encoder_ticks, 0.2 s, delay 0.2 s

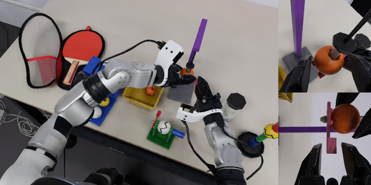R joints -47 -41 45 35 -33 -17 -9, 445 -71 142, 80 60 0, 0 0 100, 28. L joints -75 24 -38 39 -82 47 12, 442 -28 165, 67 -57 -48, -49 -82 30, 50. Camera 74 -59 687, 43 21 -88, 44 -90 0
1511,1587,2557,2441,1670,1853,1951,28,1189,2316,1620,2487,1120,2588,2181,50

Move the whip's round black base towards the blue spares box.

1606,1500,2518,2287,1692,1884,1968,28,1226,2378,1669,2359,1048,2645,2272,51
